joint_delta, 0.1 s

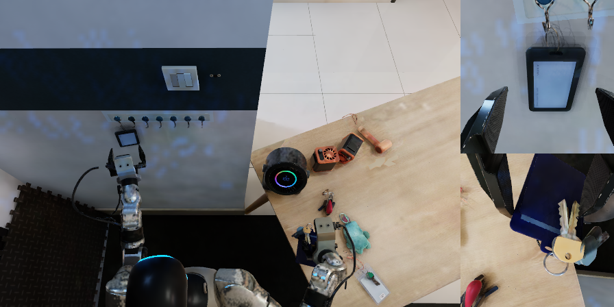R joints 47 -49 -63 -15 37 54 55, 104 -401 128, 60 0 -80, 4 100 3, 58. L joints -42 9 3 -7 3 38 7, 451 154 229, 99 9 5, 9 -99 -12, 80. Camera -56 -124 1121, 45 -5 -89, -13 -99 -1

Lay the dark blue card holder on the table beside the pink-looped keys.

R541489494572454474510460
